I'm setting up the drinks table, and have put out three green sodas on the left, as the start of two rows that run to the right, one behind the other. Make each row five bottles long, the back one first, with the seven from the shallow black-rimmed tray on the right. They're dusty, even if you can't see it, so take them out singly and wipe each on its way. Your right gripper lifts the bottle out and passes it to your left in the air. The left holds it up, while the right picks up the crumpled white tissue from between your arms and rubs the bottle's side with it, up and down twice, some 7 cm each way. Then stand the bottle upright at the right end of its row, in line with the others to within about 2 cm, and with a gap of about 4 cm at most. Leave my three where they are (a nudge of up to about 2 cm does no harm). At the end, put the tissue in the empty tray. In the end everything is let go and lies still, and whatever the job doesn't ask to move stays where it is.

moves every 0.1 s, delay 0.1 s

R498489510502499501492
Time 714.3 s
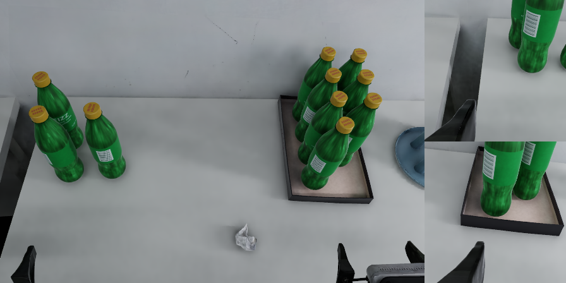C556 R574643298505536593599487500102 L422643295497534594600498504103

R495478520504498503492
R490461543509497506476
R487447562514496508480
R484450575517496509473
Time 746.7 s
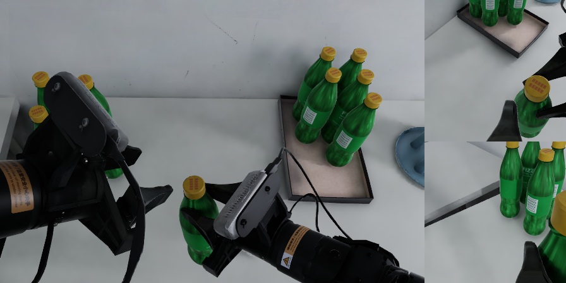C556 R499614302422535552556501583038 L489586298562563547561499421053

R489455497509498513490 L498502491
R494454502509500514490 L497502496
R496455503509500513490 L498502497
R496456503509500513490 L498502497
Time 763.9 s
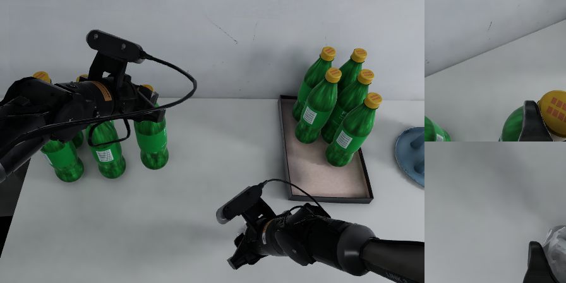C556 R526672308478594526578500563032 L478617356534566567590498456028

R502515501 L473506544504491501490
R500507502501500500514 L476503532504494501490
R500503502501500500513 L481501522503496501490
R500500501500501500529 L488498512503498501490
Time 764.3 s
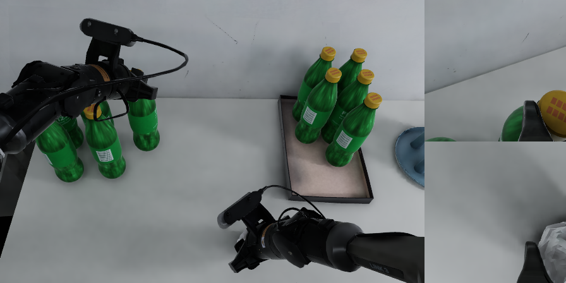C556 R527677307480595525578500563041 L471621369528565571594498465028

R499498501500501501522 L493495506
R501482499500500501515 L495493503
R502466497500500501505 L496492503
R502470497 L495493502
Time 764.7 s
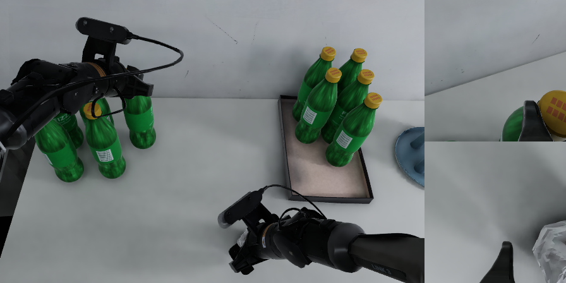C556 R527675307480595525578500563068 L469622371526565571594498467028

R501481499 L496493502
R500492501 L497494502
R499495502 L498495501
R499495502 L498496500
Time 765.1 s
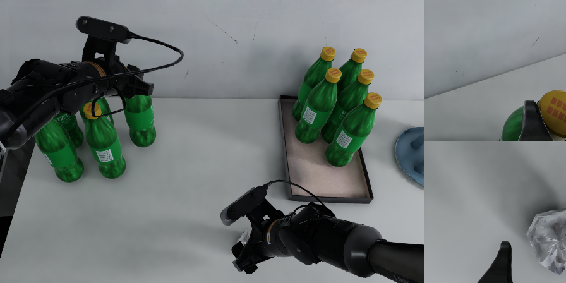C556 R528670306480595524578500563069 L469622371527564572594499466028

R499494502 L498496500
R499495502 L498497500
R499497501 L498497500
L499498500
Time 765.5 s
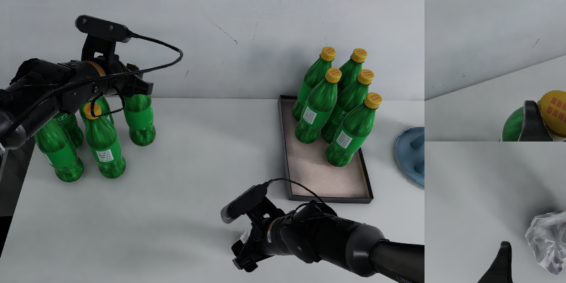C556 R528669307480595525578500563069 L469621371527564572594499466028

hold
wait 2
R503497511504504502500 L496507502500499500490
R506494521508507505500 L492514504500498500490
R514487539515513510500 L493518504
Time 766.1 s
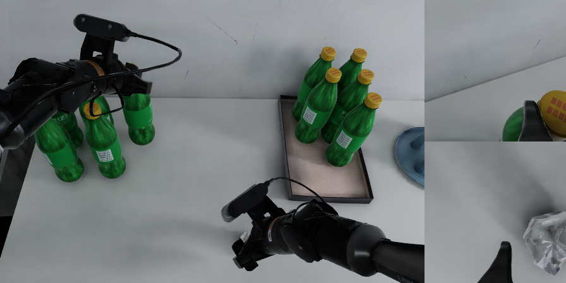C556 R528668308479594526579500561069 L468621372526563573594499466028

R521481552520517513500 L494523502
R530475557524519513494 L497522501
R536471556526519513494 L499520500
R542467551527519511493 L500516500498500500514
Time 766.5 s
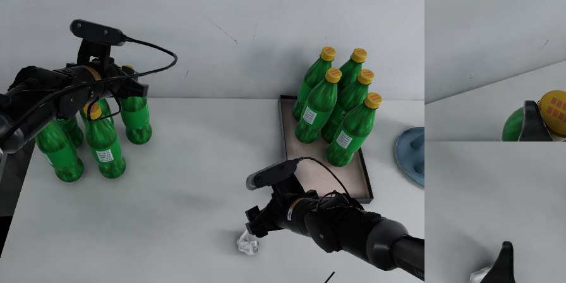C556 R536662325475583550590500545066 L466624373526562574595500468028

R546465547527519510500 L500513500498500500512
R551461540527519508495 L500510500498500500524
R554459535528519507500 L498525495492499502515
R557457526528518505495 L495536484486499504508
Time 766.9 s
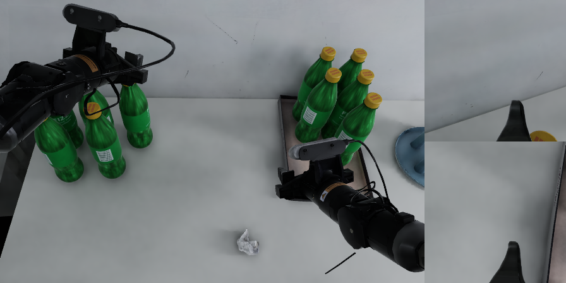C556 R551651341482562576597500523059 L467614375528551581594500467049

R559455520528518503500 L492530476485499505500
R558454512527517502495 L488517462484499505500
R556455506527516501500 L485507452484500504500
R542464501521512500500 L486511456485500504500
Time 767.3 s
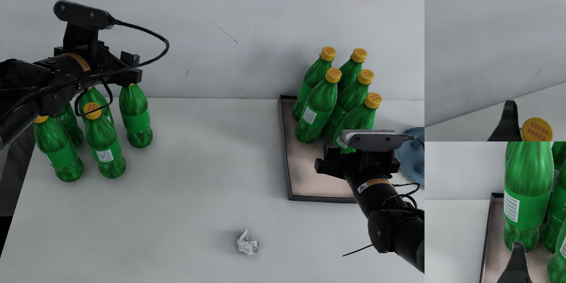C556 R572637348500536593600500500053 L465609370527553580595500468053

R529473498516508499500 L489520464485500504500
R513485498509504499500 L494532477485500504500
R505493498505501500500 L496540485484500504500
R500498498 L498543490485500504500
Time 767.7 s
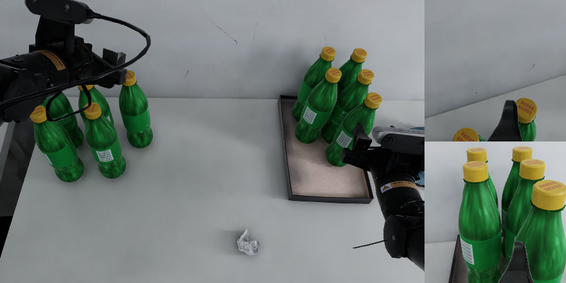C556 R581629349509521597600500490052 L463601361527553580595500468053

R499499498 L498542491485500504500
R498499499 L498541492486500503500
R498499499 L498541492486500503500
R498499499 L498535493488500503500
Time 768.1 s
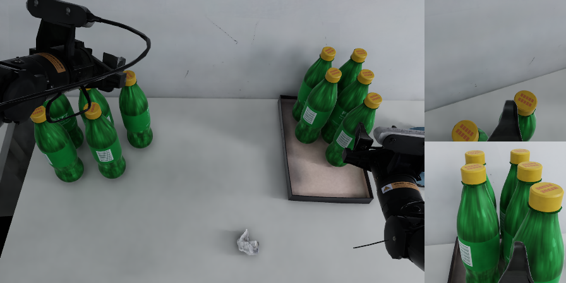C556 R582628348510520597600500490052 L462603360527556578595500467053

L499526496492500502500
L500514498496500501500
L500505500
hold
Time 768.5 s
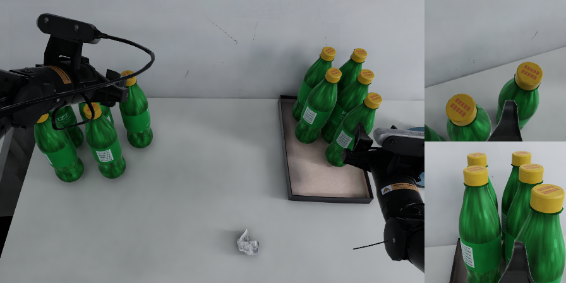C556 R581628348509519598600501491052 L462611359526563573595499468053

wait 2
R502506513
R504512526
R505512538
R505509543
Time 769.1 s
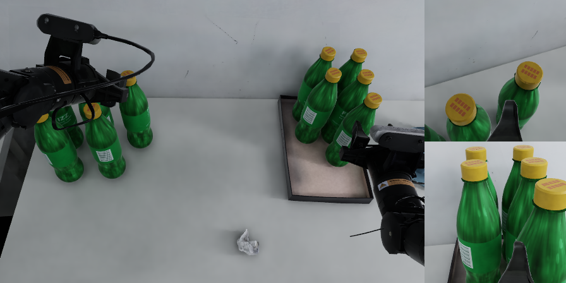C556 R582631352509521597600501491052 L462611359526563573595499468053

R504505535
R503503526
R502501515
R501500509
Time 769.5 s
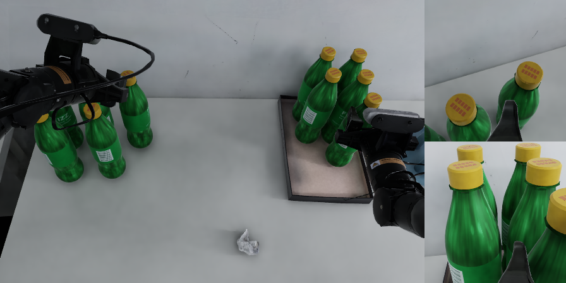C556 R583634363509520598600501491052 L462611359526563573595499468053

R501499505500501500460
R501499504500501500460
R501499504500501500461
R500499504500500500462
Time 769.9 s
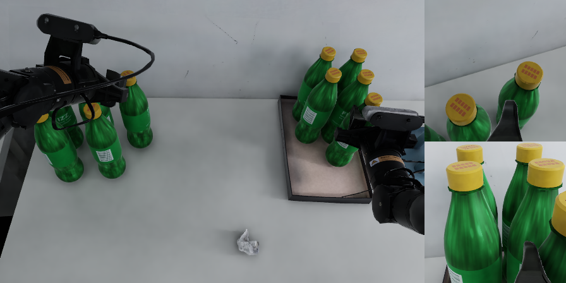C556 R583634364509520598600501491039 L462611359526563573595499468053

R501499503500500500462
R500485502 L506497495500501500500
R499472501 L511494491499503501500
R498447499 L518488481499506501500
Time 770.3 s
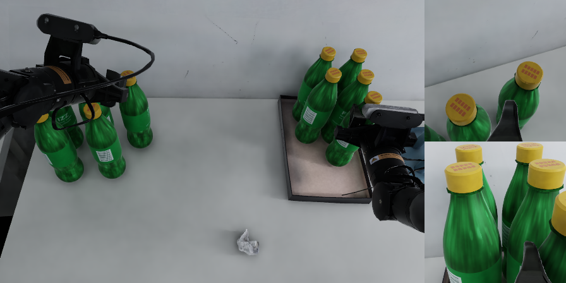C556 R583634364509523597600501491039 L462611359526564573595499467053

R497422498503500500490 L526483472499508501500
R486407492508497499490 L530476467500510500500
R475395487514494499490 L529473465501510500500
R455409475517489500490 L527474463501510500500
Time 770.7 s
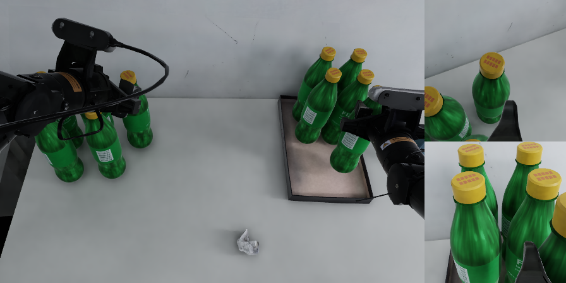C556 R581625361508536593600500491039 L470608351532566569591499459053

R441430465516484500490 L525475462500510501500
R434449457515481501490 L523475460500510501500
R433461454513479501490 L521475459500510501500
R434464453512478501490 L518476458500510500500
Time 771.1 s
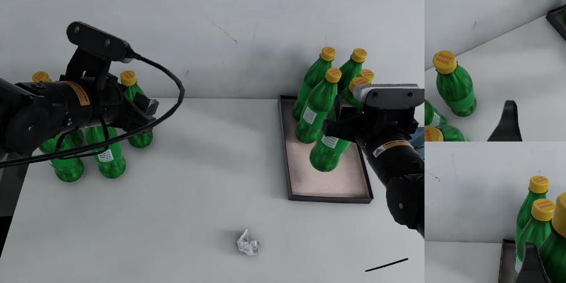C556 R562614349491533594600501510039 L479602339539566564586499448053

R434461453513477502490 L517477458500510500500
R434457454515475504490 L514477457500511500500
R434456454515474505490 L513478455500511501500
R435457454514474506490 L510478454500511501500
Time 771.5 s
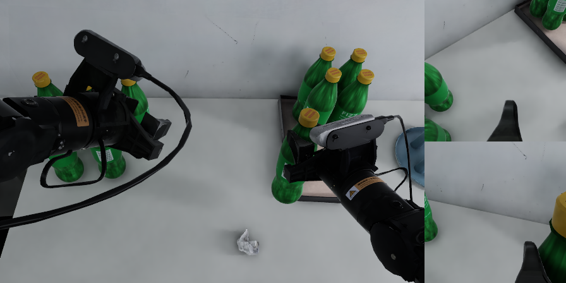C556 R539614333465534587593501537039 L485596326546567558579499439053

R435458454513473507490 L509479453500511500500
R435459453513473508490 L505479453500511501500
R434460453512473509490 L503480453500511501500
R436459454511475510490 L500481454500511501500
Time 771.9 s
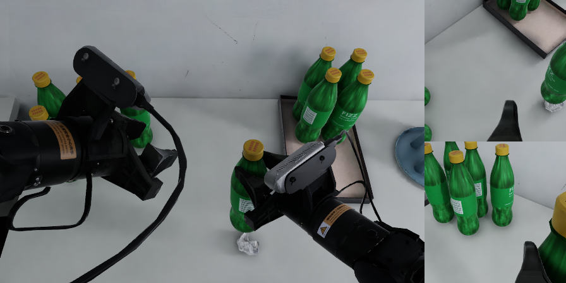C556 R517613316438534571576501565039 L489591311553568551570499429053

R437458457511476511490 L497482455500511501500
R451456470511483512490 L495485465500508500500
R464452481511489514490 L495488474500506500500
R480451494511495514490 L496492485501503500500
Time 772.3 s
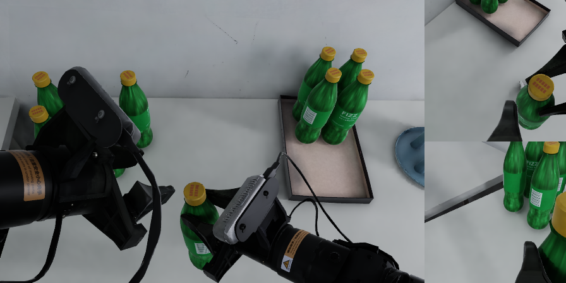C556 R499615300422536551555502583039 L489587299558569544562499421053

R490452501511498514490 L497494492
R495453504510500514490 L497494496
R496454505510501514490 L497495497
R496454505510501514490 L497495497
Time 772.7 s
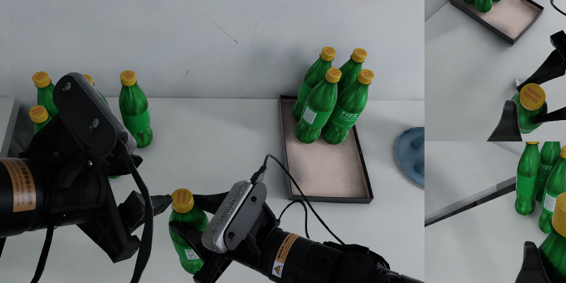C556 R496615299420536548552501585039 L489586296559569543560499420053

R496454505510501514490 L497495497
R497458504509501513490 L497495498
R499467503507501510490 L498496499
R500479501504501507490 L499498499
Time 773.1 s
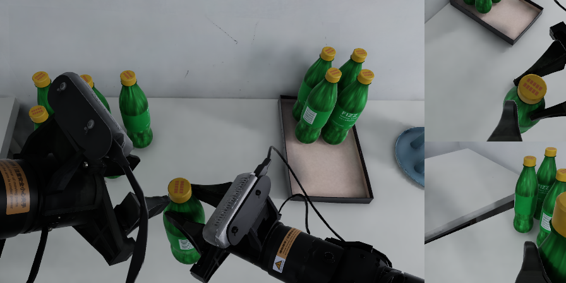C556 R494607300418527551553500585039 L488585296559568543560499420053

R500491500502500503490
R500499500
hold
hold
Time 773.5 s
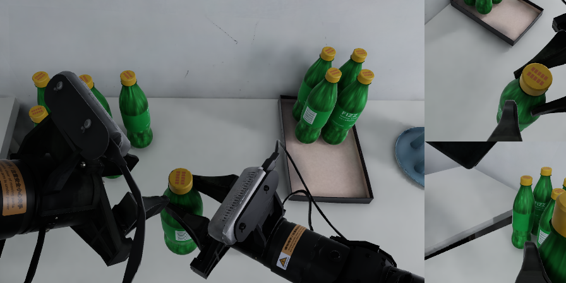C556 R494603300417522552553500585039 L488585296559568543560499420053

hold
hold
hold
hold
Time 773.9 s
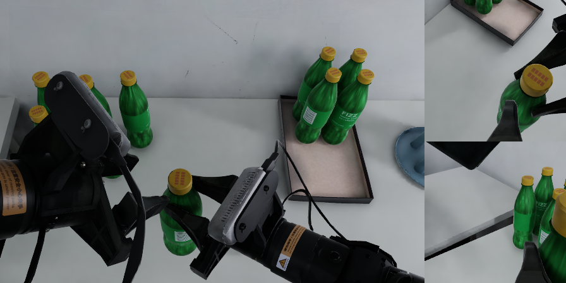C556 R494603300417522551553501585039 L488585296559568543560499420053

L509510506499501502500
L517520512497502503500
L525528517498502503500
L529533521
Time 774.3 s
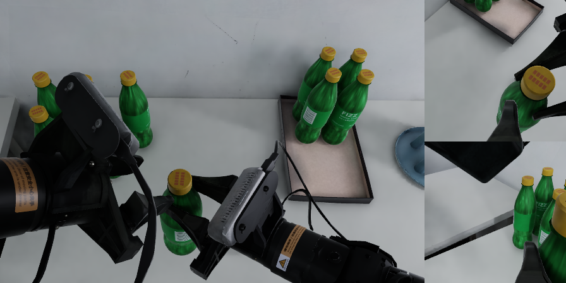C556 R494603300417522551553500585039 L490587297558570542560499420053

L524529518
L518522514
L511513509
L508508506
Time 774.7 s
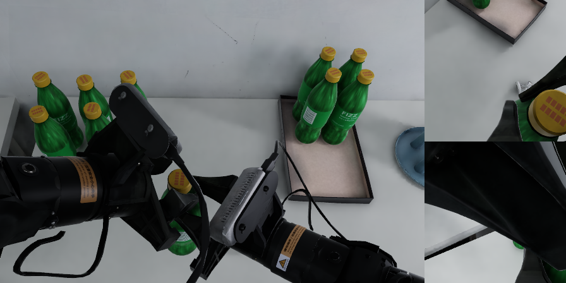C556 R494603300417522551553500585039 L497595301557571541559499419053

L505506505500501500460
L504506504499501500460
L504506504499500500462
L504506503499500500474
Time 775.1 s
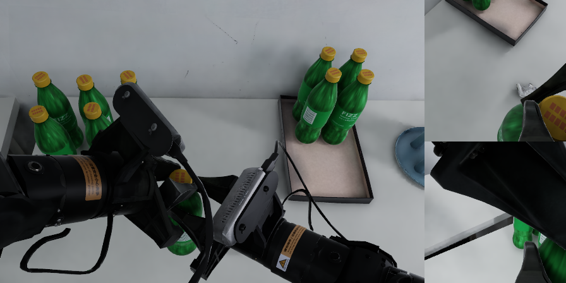C556 R494603300417522551553500585039 L497595302557571541559499419027

L504505503500500500474
L503504502500500500474
R501509499498500497490 L505495503502500497490
R501520498496500493490 L506487504504500495490
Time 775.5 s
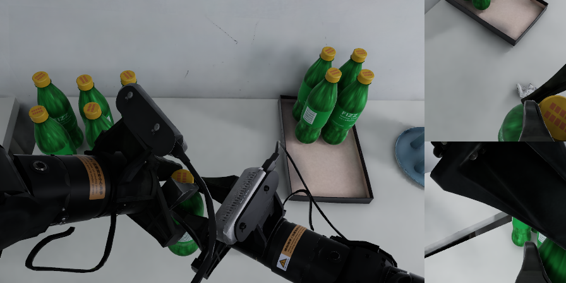C556 R495604301418523552553501585039 L498596302557571541559499419027

R503529497494500490532 L506479505506500492490
R504538495492499487532 L507471505508500490490
R504540494492499486533 L507468505508500489490
R504551493489499484514 L506458504510500486490
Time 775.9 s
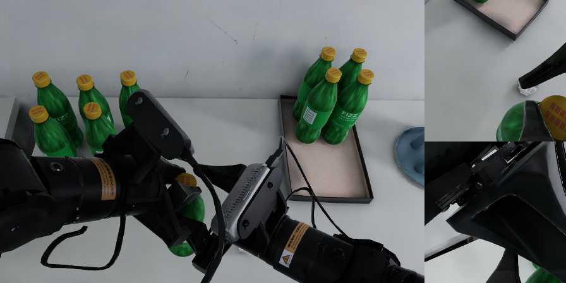C556 R495602301418521553554500584067 L498600303556573540559499419027

R520547481489498484500 L502454506511499486490
R535543468489497485500 L499455508510498487490
R540565480484502477500 L490459512509495490490
R538591499478508468500 L482461517508492491490
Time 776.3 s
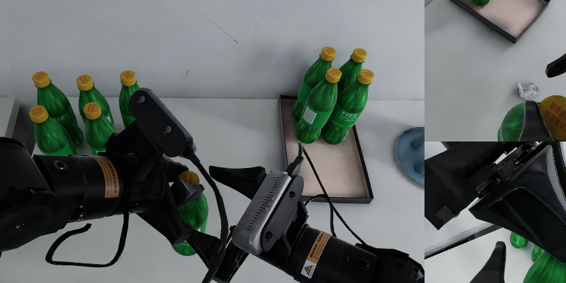C556 R501600297417521552553500585076 L499599304556572541560498420027

R535615515472513460500 L471462522506489493490
R537626521469515457500 L463464526506486495490
R543629517466515456500 L458464525505485496490
R549627510464515457500 L457464523505484496490
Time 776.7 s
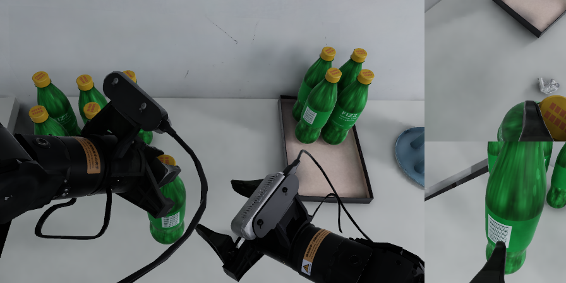C556 R508620303432550554563500578076 L489601311548575545570498428027

R556620498462514460500 L466463517507487495490
R560611489461513463500 L475463512508491494490
R554590481466510469500 L486462507509495493490
R546571475470507475500 L493461503510497493490
